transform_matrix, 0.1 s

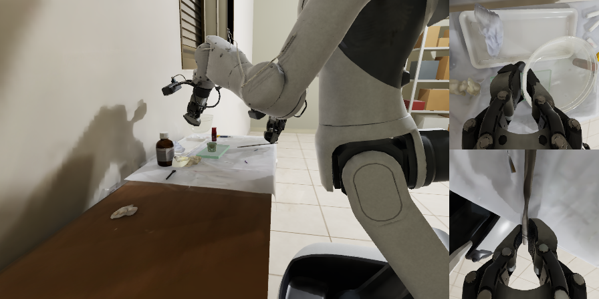R 217 -150 27, 18 16 -97, 66 -75 0, 8. L 474 0 113, 40 -20 -90, 1 -97 23, 2. Camera 54 818 279, 33 -90 -28, -94 -34 0
right matrix: 0.733 0.656 0.179 0.217 0.636 -0.755 0.162 -0.150 0.241 -0.005 -0.970 0.027; gripper: 0.008
left matrix: 0.919 0.013 0.395 0.474 0.101 -0.974 -0.204 0.000 0.382 0.227 -0.896 0.113; gripper: 0.002

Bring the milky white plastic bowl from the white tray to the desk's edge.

right matrix: 0.734 0.655 0.179 0.217 0.635 -0.756 0.161 -0.150 0.241 -0.004 -0.971 0.027; gripper: 0.000
left matrix: 0.920 -0.012 0.391 0.456 0.078 -0.974 -0.214 0.011 0.383 0.227 -0.895 0.113; gripper: 0.000
